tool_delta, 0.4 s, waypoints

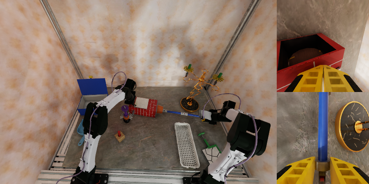R 466 766 470, -32 80 51, 19 -48 86, 22. L -52 723 601, 19 88 44, 20 -48 86, 0. Camera 823, -1 72 69, 100 1 0

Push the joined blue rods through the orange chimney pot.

R505509489497498498486 L503478520509502500500
